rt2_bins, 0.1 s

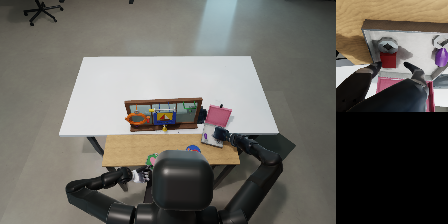R 531 -292 24, 48 -20 -85, 24 97 -9, 40, tips 2 86 169, 1 145 182, -12 97 120, -32 101 120, -51 103 118. L 314 135 1, 49 -87 0, 0 0 -100, 28, tips -13 109 156, -14 161 161, 5 116 106, 20 117 104, 41 119 104. Camera -81 41 1200, 56 1 -83, 3 -100 1

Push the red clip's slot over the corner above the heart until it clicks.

0 128 128 128 128 128 128 125 128 128 128 128 128 128 128 128 128 128 128 128 128 128 128 128 128 128 128 128 128 159 128 128 128 128 128 128 128 128 128 128 128 128 128 128 128
